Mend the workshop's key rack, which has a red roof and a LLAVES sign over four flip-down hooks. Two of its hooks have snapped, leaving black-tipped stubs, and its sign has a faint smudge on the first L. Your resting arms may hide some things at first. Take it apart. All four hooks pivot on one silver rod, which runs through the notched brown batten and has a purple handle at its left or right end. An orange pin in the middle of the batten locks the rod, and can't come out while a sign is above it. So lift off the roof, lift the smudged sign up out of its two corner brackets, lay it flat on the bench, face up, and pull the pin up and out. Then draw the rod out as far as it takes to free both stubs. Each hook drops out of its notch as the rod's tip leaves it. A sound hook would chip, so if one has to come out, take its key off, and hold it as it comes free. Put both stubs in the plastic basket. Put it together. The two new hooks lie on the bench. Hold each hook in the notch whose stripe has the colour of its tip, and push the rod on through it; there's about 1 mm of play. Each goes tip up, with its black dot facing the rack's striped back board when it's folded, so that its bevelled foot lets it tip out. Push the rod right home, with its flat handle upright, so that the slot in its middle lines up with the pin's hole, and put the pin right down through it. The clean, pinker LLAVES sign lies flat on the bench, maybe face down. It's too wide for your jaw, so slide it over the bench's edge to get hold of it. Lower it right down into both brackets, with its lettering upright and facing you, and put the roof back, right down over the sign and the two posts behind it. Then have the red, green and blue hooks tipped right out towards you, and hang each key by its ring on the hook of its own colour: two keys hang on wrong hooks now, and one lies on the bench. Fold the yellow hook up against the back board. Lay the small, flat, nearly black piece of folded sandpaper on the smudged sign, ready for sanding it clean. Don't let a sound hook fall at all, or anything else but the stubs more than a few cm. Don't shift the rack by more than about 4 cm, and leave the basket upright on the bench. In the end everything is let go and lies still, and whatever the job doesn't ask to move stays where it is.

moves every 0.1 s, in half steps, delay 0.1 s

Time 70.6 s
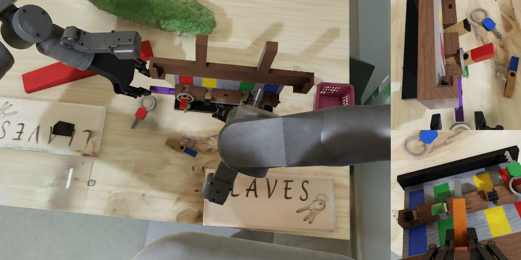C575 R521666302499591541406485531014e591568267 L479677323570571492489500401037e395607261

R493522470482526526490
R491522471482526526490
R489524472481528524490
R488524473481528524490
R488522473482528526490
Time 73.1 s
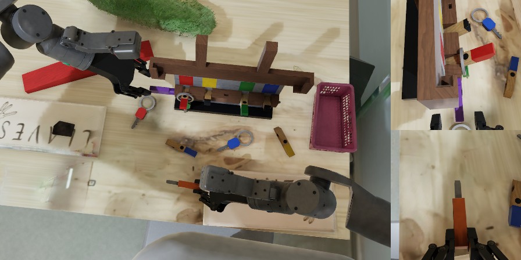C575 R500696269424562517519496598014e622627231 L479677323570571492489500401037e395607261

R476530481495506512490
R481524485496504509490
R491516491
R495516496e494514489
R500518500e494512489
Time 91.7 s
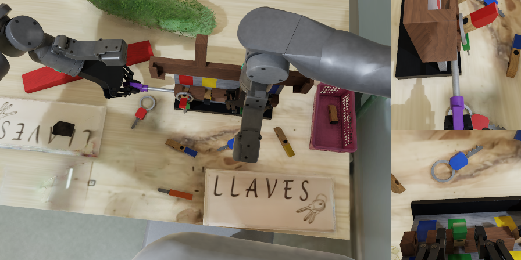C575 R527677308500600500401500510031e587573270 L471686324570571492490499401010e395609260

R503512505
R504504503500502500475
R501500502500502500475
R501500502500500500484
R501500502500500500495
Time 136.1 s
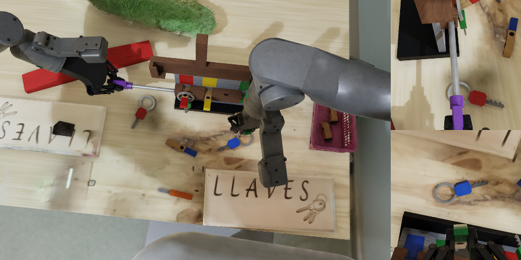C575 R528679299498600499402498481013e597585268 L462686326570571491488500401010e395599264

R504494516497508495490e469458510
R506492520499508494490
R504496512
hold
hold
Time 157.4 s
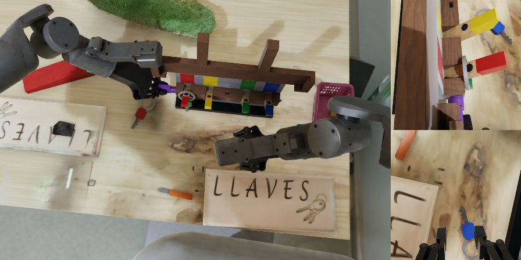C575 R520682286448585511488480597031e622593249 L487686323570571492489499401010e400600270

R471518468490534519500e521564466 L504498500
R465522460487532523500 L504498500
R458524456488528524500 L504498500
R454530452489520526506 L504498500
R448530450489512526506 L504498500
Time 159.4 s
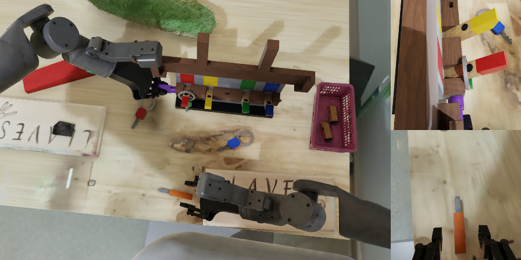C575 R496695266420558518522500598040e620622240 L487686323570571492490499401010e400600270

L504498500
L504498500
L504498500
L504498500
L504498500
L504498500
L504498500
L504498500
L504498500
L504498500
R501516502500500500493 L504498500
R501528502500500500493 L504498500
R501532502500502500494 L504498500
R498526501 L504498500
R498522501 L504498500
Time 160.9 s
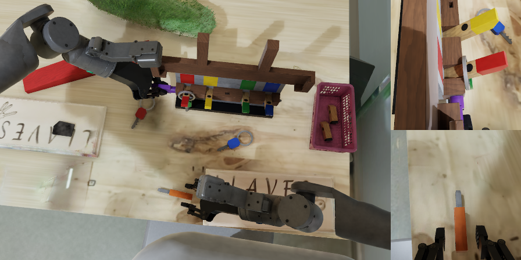C575 R496701266420557518522500598033e619624240 L487686323570571492490499401010e400600270

R499514503 L504498500
R499512503 L504498500
R499514503 L504498500
R501516502
R501514502
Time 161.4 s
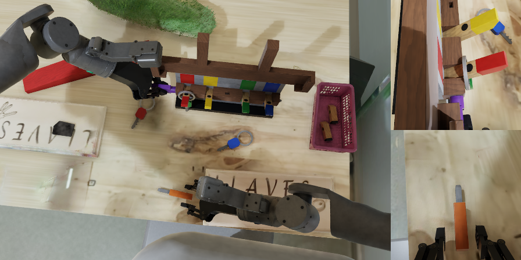C575 R496704266420557518522500598033e618626240 L487686323570571492490499401010e400600270

R498508501500500500474
R498502501500500500474
R498500501500500500483
R501500502500500500494
R501500502500500500494
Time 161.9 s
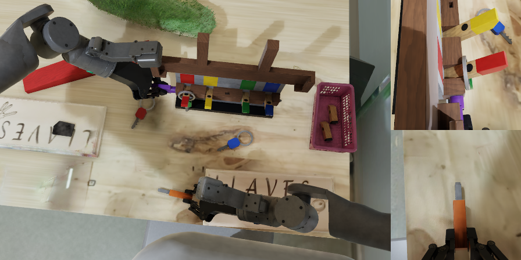C575 R496705266420557518522500598013e617625241 L487686323570571492490499401010e400600270

R501500502500500500494 L504498500
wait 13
R500476500 L504498500500500500521
R500450500 L504498500500500500521
R501442518504488491490 L502500499500502500517
R504452537510476481490 L496502497
R507454551515470476490 L495502498
R507456546515470476490 L496502497
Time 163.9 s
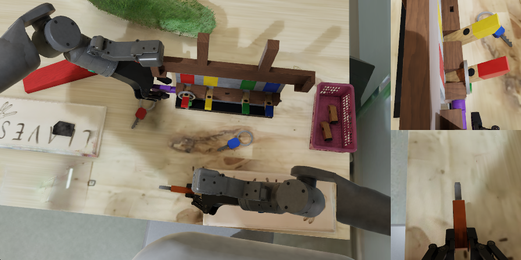C575 R498696270426567509508495600013e618617246 L488686323570571492489499401029e401600270

R510458544517472477490 L497502499
R511462542520472478490
R514464538520472478490
R515466537519472476490
R517468536519472476490e478452530
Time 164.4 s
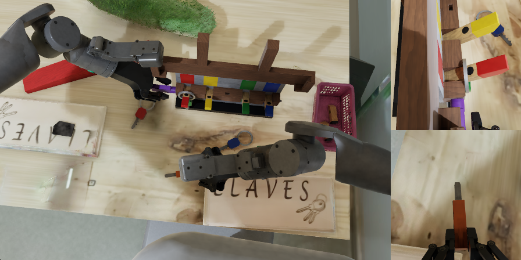C575 R501687279440580502480483597014e613603257 L487686323570571492489499401029e401600270

R514470535520472478490e476454527
R512468535521474480490
R515468533520472478490
R517470532519472476490
R516470534520472478490
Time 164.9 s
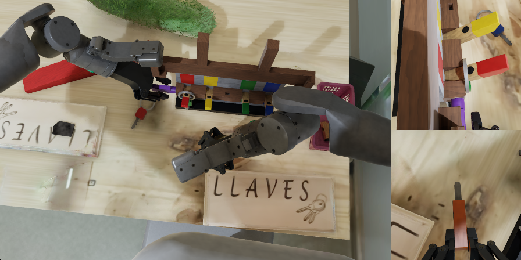C575 R505680286456590503453475585014e606590263 L487686323570571492489499401029e401600270

R517470532520472478490
R519472531522472477490
R517472532522472477490
R517472532520474478490
R517470532520474478490
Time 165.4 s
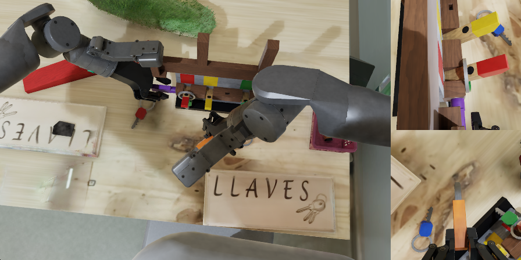C575 R510673294473596510429474566014e598577266 L487686323570571492489499401029e401600270

R517472532520472478490
R516472530520472478490
R516474530522474477490
R514474531522474477490
R513476529522474477490
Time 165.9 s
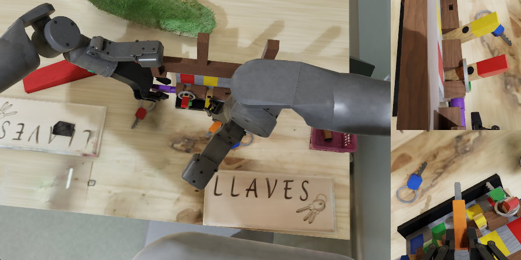C575 R514666301489597523412480542014e591566267 L487686323570571492489499401029e401600270

R514476531523476476490e474472498
R513478529523476476490e474476498
R506484524524478478490
R507488526527480479490
R507492526528480480490
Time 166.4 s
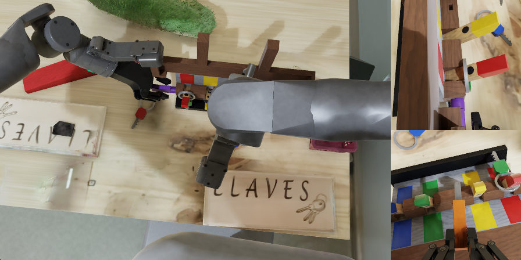C575 R517661309502590543403492521014e583560266 L487686323570571492489499401029e401600270

R506494528530482479490
R504502525517490486490
R503508519506496494490e497520511
R502508521504498498490e511526512
R498510513
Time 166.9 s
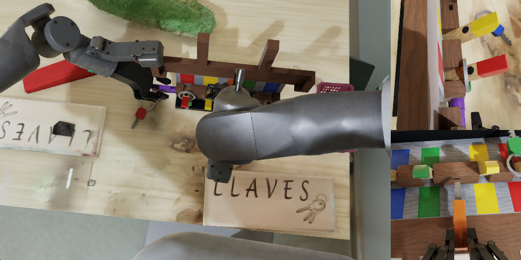C575 R519661316506583556401499512014e578558267 L487686323570571492489499401029e401600270

R498506513
R499504514502498499490
R500506513
R499506512e506518506
R498504505e506516506
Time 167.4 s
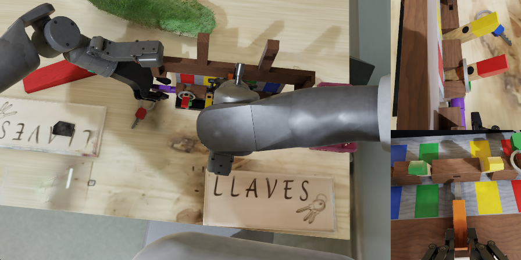C575 R519662319507582556401500511014e578560268 L487686323570571492489499401029e401600270

R497504499
hold
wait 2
R497504499502498499490
R499506498
R500514496
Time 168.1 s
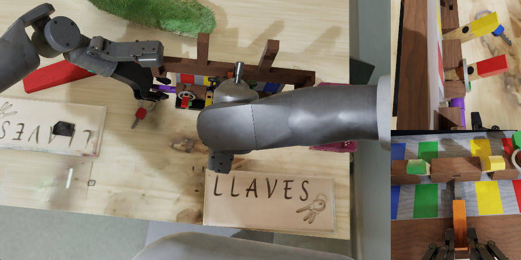C575 R519663320506582557401500511014e579562269 L487686323570571492489499401029e401600270

R501516497
R499518498
R500512500e506518506
R500506500e507516505
hold
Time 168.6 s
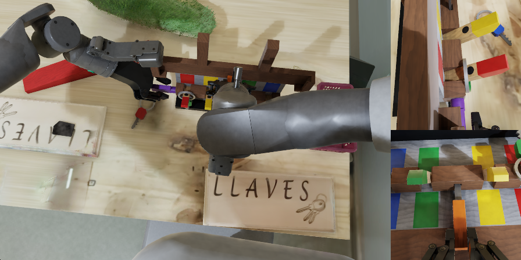C575 R519666319507582557401501511014e579565270 L487686323570571492489499401029e401600270

hold
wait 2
R500508500500500500504
R500516500
R499514498
R499514498
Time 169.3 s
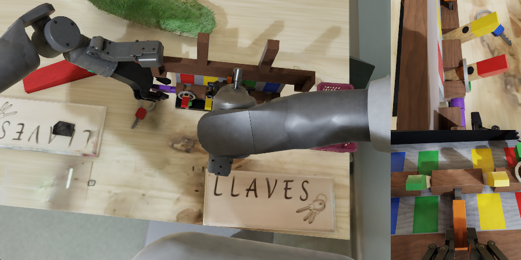C575 R519668319507582557401500511014e579567270 L487686323570571492489499401029e401600270

R500514500
R500518500
R499518498e506522506
R499516498e506524506
R499510498
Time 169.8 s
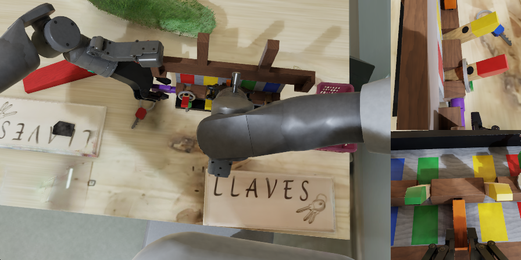C575 R519672319507582557401501511014e579569271 L487686323570571492489499401029e401600270

hold
hold
hold
R500502500500500500519 L470506503496490497500
R500502500500500500519 L441514504494480497500
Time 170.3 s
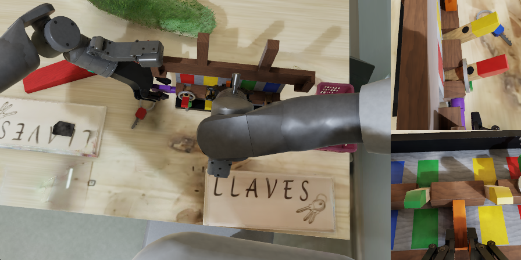C575 R519672319507582557401501511017e579570272 L486686323571570492490499400029e400600269

R500502500500500500515 L421522506492476498500
L447514503494484497500
L446514504492484498500
L437516504492480498500
L422520508492476498500
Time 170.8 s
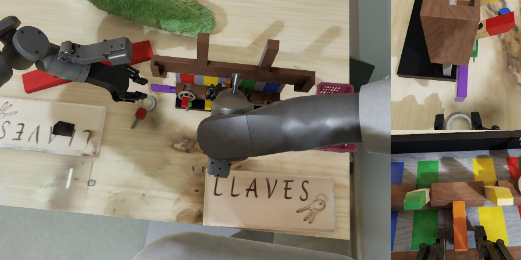C575 R519672319507582557401501511032e579570272 L470690325573568500507492401029e395600263

L446514504492482498500
R498482488 L445514500492482498500
R498464476 L436516500491476496500
R496456471 L425520499491474496500
R512482471496484500500 L434518488490470490500
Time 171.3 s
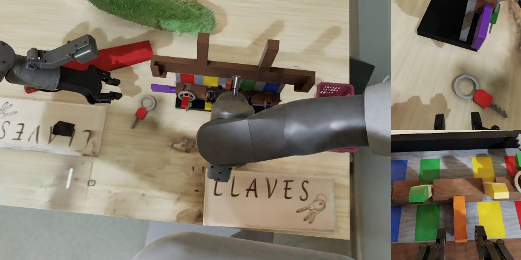C575 R519667316507582557401501511032e582568270 L455693326575566510526485404029e391600256

R528508467490468498500 L440514478488466486500
R545522465488464495500 L451516463487464484500
R544522463488464495500 L466510457489466483500
R544522463488466495500 L479508448490468481500
R545522465491466496500 L487504446491466480500
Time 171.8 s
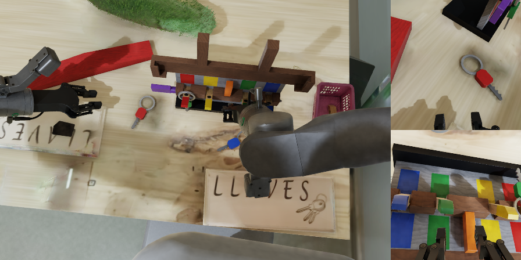C575 R526671307492587549402503479032e594564264 L445694319579555528549471418029e386599245

R542522464491466496500e563506469 L495504439489466479500
R544522463488466495500e566514467 L502502436490468478500
R541522462486466496500 L504502436490468478500
R541522462487466498500 L506502435490468478500
R542522464489466497500e557520463 L506502435490468478500
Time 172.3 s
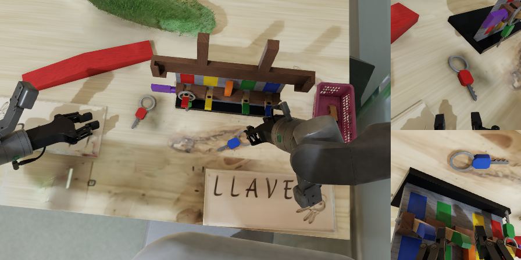C575 R535677298480591536415502447032e607565257 L446693306577541549564455437029e383596236

R546522464488466495500e562532462 L505502434489468476500
R543524461486466496500 L505502434490468478500
R546524464488466495500 L505502434490468478500
R554526462489466492505e544526463 L506502435489468476500
R559524462491468491505e546534459 L510504434489470476500
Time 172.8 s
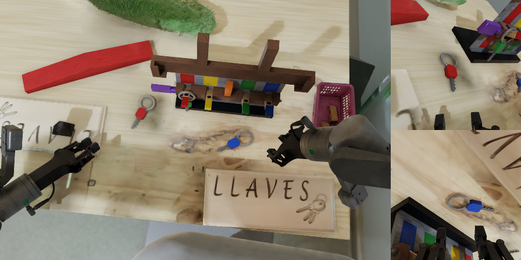C575 R547683288477595519438501421033e618569248 L446692292567529568568438460029e383596234

R556524461492472493509 L510504438490472478500
R558524460491474491507 L509504441490474481500
R547518468493480490505e524520473 L509504454492482486500
R548516472494484489511e529528469 L510502459493484488500
R551520468495482491510 L506502460495480487500e503530496
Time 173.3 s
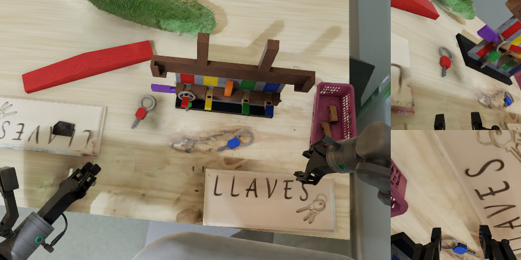C575 R561688280482598508458500409045e625573241 L447692281555523581564426478029e384602238

R560522463494480489507 L508502455493480483500e503536489
R538512477496490493500 L503504467494486489500
R538512477498492492512e522524470 L505504468495488491500
R550516471498484488511e527530461 L502502470496482488500
R558522460496484488508 L502504458493478483500
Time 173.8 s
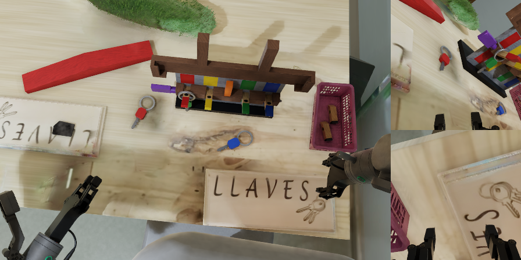C575 R574693273491600503471500404060e629576235 L449692274546520587558419488029e385608234

R537514476496490493500 L498504467493482488500
R539514475496490493511 L497506465495480487500e500520436
R552516474499484489511e516516466 L499508464497480486500
R562520462497484486508e523526454 L500510462497478486500
R537514471496492493500 L497506474497486490500
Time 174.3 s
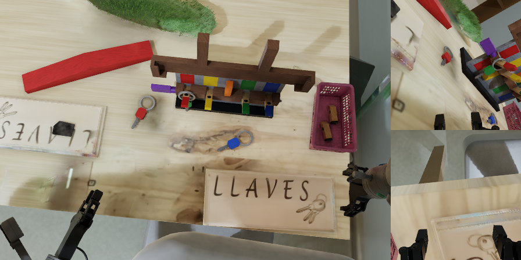C575 R587697266501600501485501401071e632578228 L450692266533517593548412498029e386615219

R511506487 L499508469497480486500
L502512461500472479500
L503520451502468474506
L500524453502468474506
L501526456505468475507
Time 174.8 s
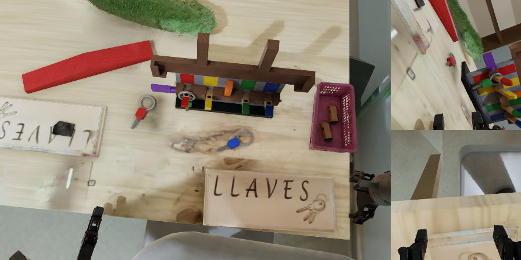C575 R589698264501600499486499401071e634580225 L451695257516511598530405506034e395623197

L500530457507468476505
L496532463507470478506
L495530469505474484500
L496522475506478486500e603508425
L494514485502486492500e571500451
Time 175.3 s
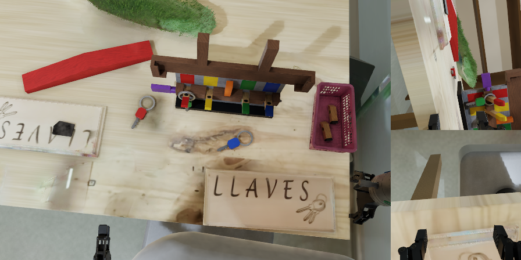C575 R589698264501600499486499401071e634580225 L453701249495502600509400503041e417629172

L491514487500488496500
L496512488502490495500
L501512488502490492500e564502470
L499510489504490491500e568500470
L492514486502488492500
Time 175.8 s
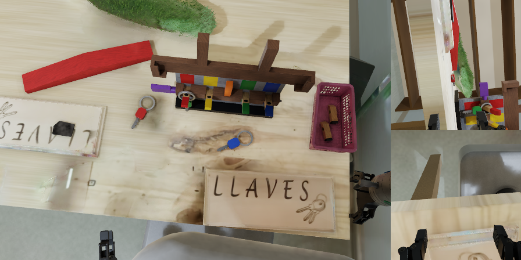C575 R589698264501600499486500401071e634580225 L453704246487501599502400501041e432630164

L495512487502490495500
L497508490501492497500
L495504496
L496500497
hold
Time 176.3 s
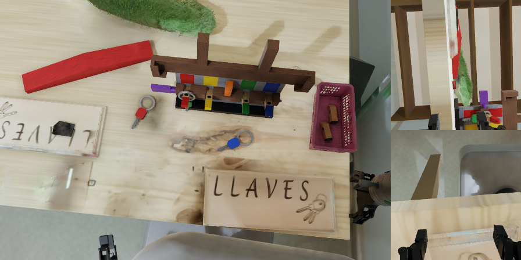C575 R589698264501600499486500401071e634580226 L453705244482500598500400500041e441630161

hold
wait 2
R495518498
R490534498
R486542496
R486544496499502498500
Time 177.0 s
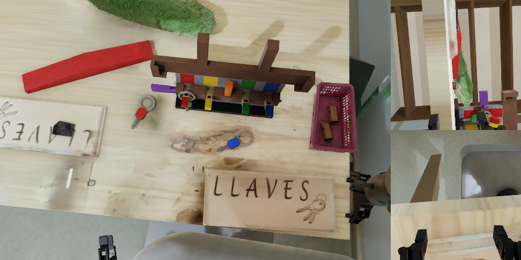C575 R588703265501600500486500401071e633582229 L453705244482500598500400500041e441630161

R480528497498498501500
R475512495499494503500
R471502502500492504500
R469500501500492504500
R457500505499488507500
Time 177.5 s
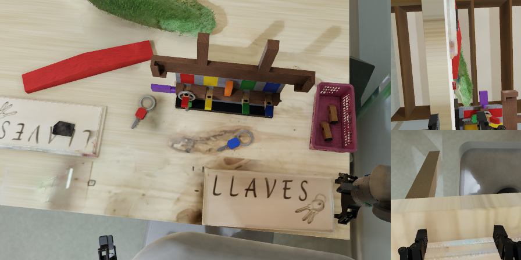C575 R583707265500600500489500401072e631585234 L453705244482500598500400500041e441630161

R449500507500484509500
R447498508500484509500
R447498508500488504500
R446500506501492502500
R446500504501494502500
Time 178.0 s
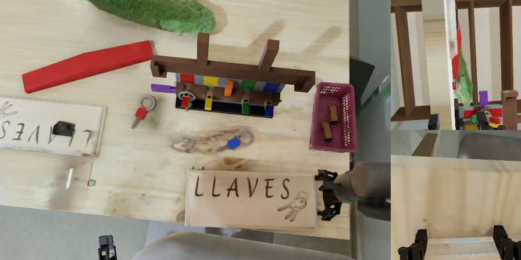C575 R571707267495600500500500400072e627587241 L453705244482500598500400500041e441630161

R444500498
R444500496
R444500494e471510538
R444500494e469510539
R448498496
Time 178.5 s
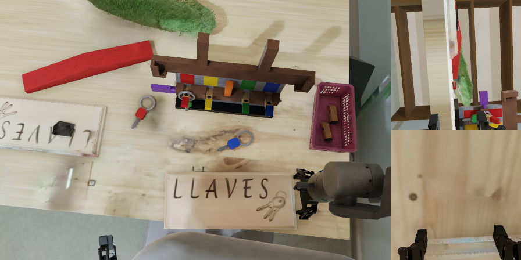C575 R559707267495600500500500400072e621591250 L453705244482500598500400500041e441630161

R445500495
R444500496
R444500496
R445500495
R445500495e460510535
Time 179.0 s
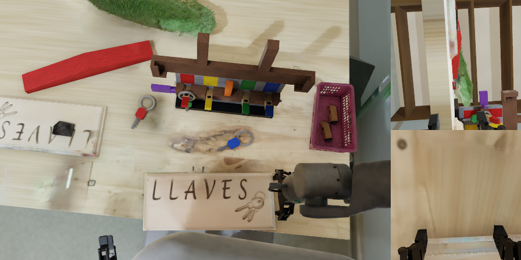C575 R547707266495600500501500400072e614595257 L453705244482500598500400500041e441630161

R445500495e456504537
R448498501
R449498498
R445500495
R445500495e449500532
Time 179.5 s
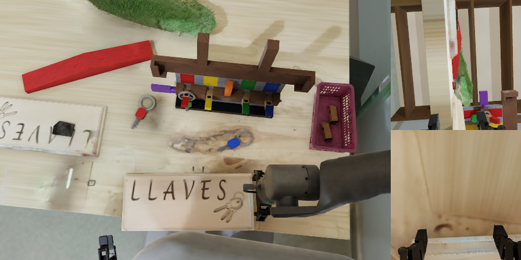C575 R535707266495600500501500400072e604599264 L453705244482500598500400500041e441630161

R444500496e442488536
R449498502
R450500500
R446500497499498503500e449494523
R445500495e444484523
